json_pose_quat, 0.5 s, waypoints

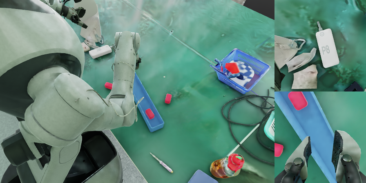R 413 82 127, 26 22 -94, 75 -66 5, 31. L 351 445 247, 74 -31 -59, -39 -92 0, 121. Camera 3 -475 847, 36 45 -82, 78 -62 0
{"right": {"position": [0.413, 0.082, 0.127], "rotation": [0.048, -0.896, -0.409, -0.167], "gripper": 0.031}, "left": {"position": [0.351, 0.445, 0.247], "rotation": [0.090, 0.875, -0.179, 0.441], "gripper": 0.121}}

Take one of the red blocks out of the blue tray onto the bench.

{"right": {"position": [0.411, 0.149, 0.080], "rotation": [0.074, -0.793, -0.597, -0.100]}}
